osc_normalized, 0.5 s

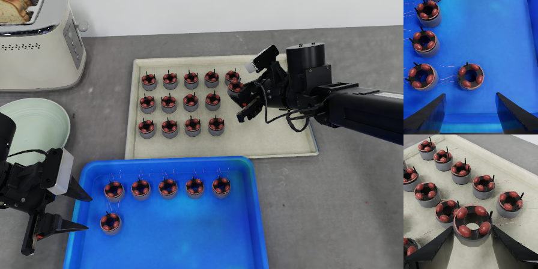R 574 -103 57, 61 57 -56, 68 -74 -1, 35. L 317 195 66, -3 -61 -79, -100 2 2, 48. Camera 74 14 604, 58 -4 -81, -7 -100 0

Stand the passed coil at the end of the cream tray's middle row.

[0.002, -0.001, -0.001, -0.001, 0.008, 0.003, 0.55, 0.003, -0.001, 0.001, 0.000, -0.001, -0.001, -0.08]
